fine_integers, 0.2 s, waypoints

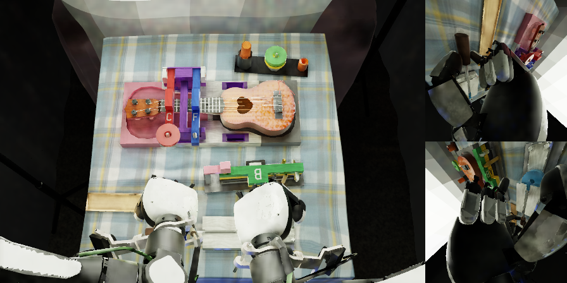R 283 -101 72, 0 0 -100, -98 -20 0, 59, tips 40 117 72, 44 35 86, 26 79 3, 39 82 -12, 57 74 -22. L 281 102 28, -21 -3 -98, 98 -3 -20, 16, tips 24 -93 79, 24 -53 84, 19 -76 14, 35 -76 4, 52 -75 -7. Camera 151 -9 869, 34 3 -94, 1 -100 -3
28256,-10069,7233,24284,-19891,-37,5887,3960,11676,7213,4391,3544,8564,2581,7932,341,3913,8190,-1214,5674,7369,-2155,28111,10190,2784,-21512,-21043,2569,1636,2414,-9335,7871,2396,-5308,8354,1868,-7599,1421,3514,-7557,365,5176,-7482,-697

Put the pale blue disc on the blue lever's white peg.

28067,-10518,5790,24224,-19955,71,6453,3967,11617,7210,4399,3609,8553,2580,7932,340,3912,8190,-1214,5671,7368,-2159,27991,8400,2769,-21709,-20900,2623,0,2411,-9387,7886,2396,-5285,8363,1867,-7599,1421,3514,-7557,365,5176,-7481,-697
